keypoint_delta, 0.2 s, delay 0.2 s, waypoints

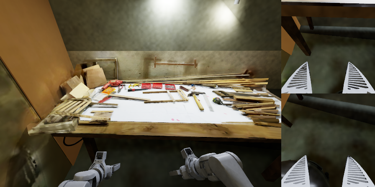R 238 775 371, -12 92 38, 98 3 22, 119. L -204 745 395, 1 78 62, 100 -1 -1, 119. Base. Head 0 30. Camera 632, 0 50 87, 100 1 0

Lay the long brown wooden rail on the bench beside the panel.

R479458520493499461471509499 L501437482498487517498485515 B500500500
